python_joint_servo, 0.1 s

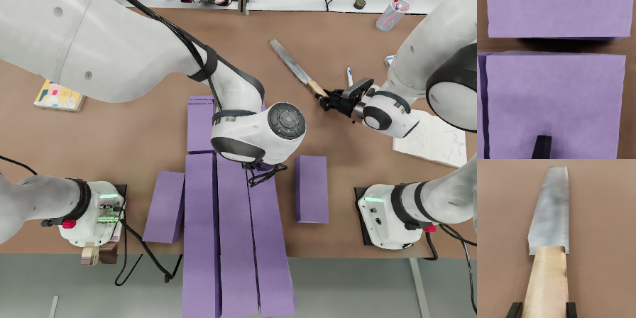R joints 70 39 -46 -154 163 111 -150, 472 -356 17, 73 50 -47, 57 -82 0, 35. L joints -47 34 -35 -114 28 137 -104, 119 -62 74, 1 0 -100, 12 -99 0, 0. Camera -29 15 695, 28 -1 -96, 1 -100 1
right.servo_j([1.222, 0.688, -0.803, -2.688, 2.845, 1.931, -2.612])
right.gripper.move(0.035)
left.servo_j([-0.814, 0.589, -0.607, -1.984, 0.487, 2.391, -1.819])
left.gripper.move(0.000)

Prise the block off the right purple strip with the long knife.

right.servo_j([1.281, 0.568, -0.924, -2.725, 2.731, 1.986, -2.624])
right.gripper.move(0.000)
left.servo_j([-0.816, 0.600, -0.603, -1.982, 0.490, 2.397, -1.821])
